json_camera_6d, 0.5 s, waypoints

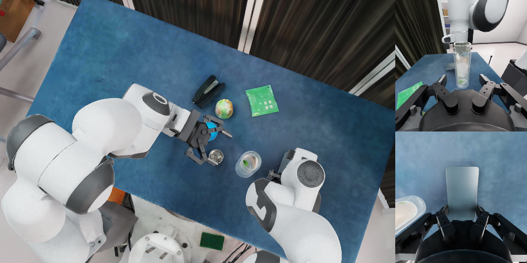R 283 167 1443, 0 19 98, 93 36 -7, 70. L 74 55 1352, 83 49 25, -46 87 -17, 85. Camera 1473, -1 -19 -98
{"right": {"position": [0.283, 0.167, 1.443], "rotation": [0.368, -0.914, 0.171, 0.930, 0.361, -0.072], "gripper": 0.070}, "left": {"position": [0.074, 0.055, 1.352], "rotation": [0.304, -0.027, -0.952, -0.460, 0.871, -0.171], "gripper": 0.085}}

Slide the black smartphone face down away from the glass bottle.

{"right": {"position": [0.285, 0.169, 1.453], "rotation": [0.389, -0.904, 0.175, 0.921, 0.382, -0.077], "gripper": 0.030}, "left": {"position": [0.078, 0.053, 1.359], "rotation": [0.296, -0.021, -0.955, -0.466, 0.870, -0.164], "gripper": 0.085}}
